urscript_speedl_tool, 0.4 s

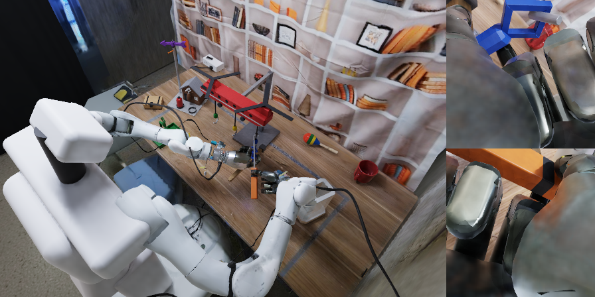R 123 968 606, -89 33 31, -41 -87 -27, 14, tips -39 -150 239, -39 -172 240, -18 -139 143, 9 -133 147, 29 -139 138. L 140 1038 758, 66 25 71, 74 -2 -67, 33, tips -14 153 233, -15 193 232, 1 151 133, 23 148 131, 42 154 122. Camera 1185, 0 80 60, 100 0 0

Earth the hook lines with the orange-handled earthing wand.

speedl(in_tool([0.000, 0.000, 0.000, 0.00, 0.00, 0.00]), a=5) # right
rq_move(255) # right
set_thumb([0.000, 0.000, 0.000]) # right
set_index([0.000, 0.000, 0.000]) # right
set_middle([0.000, 0.000, 0.000]) # right
set_ring([0.000, 0.000, 0.000]) # right
set_little([0.000, 0.000, 0.000]) # right
speedl(in_tool([0.004, -0.002, -0.086, -0.01, 0.00, 0.00]), a=5) # left
rq_move(160) # left
set_thumb([0.000, 0.000, 0.000]) # left
set_index([0.000, 0.000, 0.000]) # left
set_middle([0.000, 0.000, 0.000]) # left
set_ring([0.000, 0.000, 0.000]) # left
set_little([0.000, 0.000, 0.000]) # left
